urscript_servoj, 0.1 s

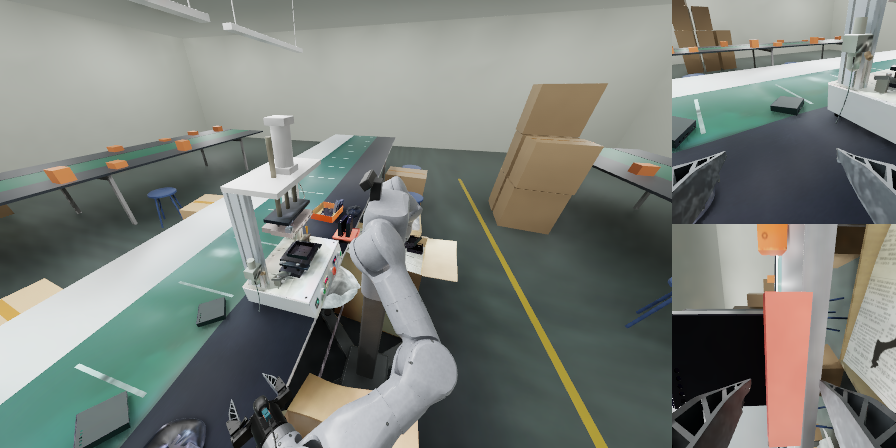R joints 55 40 -115 -40 132 25 83, 168 -521 20, 99 14 -9, -9 -1 -100, 48. L joints 138 -49 -142 -77 -46 -10 -74, 251 511 192, 85 -46 -26, -48 -88 -1, 83. Camera -40 693 857, 26 -81 -52, -95 -30 0
servoj([0.9661, 0.6930, -2.0090, -0.7025, 2.3054, 0.4391, 1.4572]) # right
rq_move(107) # right
servoj([2.4138, -0.8538, -2.4798, -1.3520, -0.8087, -0.1712, -1.2900]) # left
rq_move(0) # left

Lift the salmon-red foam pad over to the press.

servoj([1.0058, 0.7080, -2.0139, -0.6764, 2.2931, 0.4503, 1.4601]) # right
rq_move(111) # right
